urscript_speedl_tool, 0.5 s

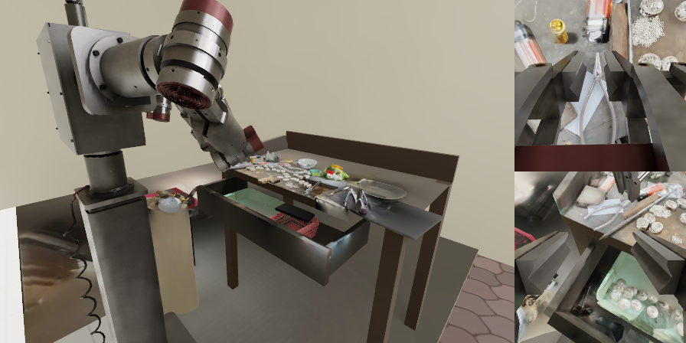R -157 270 1100, 25 64 72, 94 0 -33, 59. L -51 331 1238, 38 92 12, 30 0 -95, 18. Camera 517, 0 31 95, 100 1 0

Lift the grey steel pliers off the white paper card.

speedl(in_tool([0.000, 0.000, 0.000, 0.00, 0.00, 0.00]), a=5) # right
rq_move(69) # right
speedl(in_tool([-0.009, 0.003, 0.026, 0.00, 0.00, 0.00]), a=5) # left
rq_move(200) # left
